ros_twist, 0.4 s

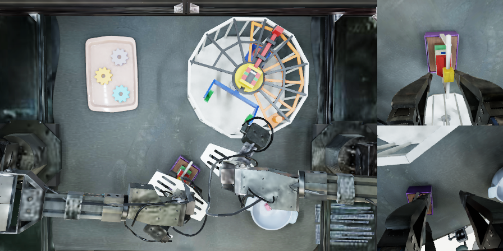R -9 -101 144, -1 0 -100, -54 -84 1, 43. L -63 10 116, 1 0 -100, 55 83 0, 33. Camera 113 0 897, -3 -1 -100, 0 -100 1

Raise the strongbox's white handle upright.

right_twist: {linear: {x: 0.000, y: -0.001, z: 0.000}, angular: {x: 0.00, y: 0.00, z: 0.00}}
right_gripper: {position: 0.036}
left_twist: {linear: {x: 0.009, y: 0.043, z: 0.054}, angular: {x: -0.01, y: 0.00, z: 0.04}}
left_gripper: {position: 0.040}
